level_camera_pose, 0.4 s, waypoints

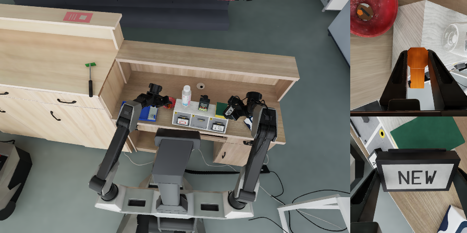R 318 935 592, -45 77 45, 64 -7 77, 76. L -43 993 695, 60 71 36, 78 -62 -7, 21. Camera 1104, -1 86 51, 100 1 0
R579734398455577545564493577076 L489748424560571536578438493021

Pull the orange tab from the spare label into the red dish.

R610739398482593532576492564035 L489755434554566553584463460000
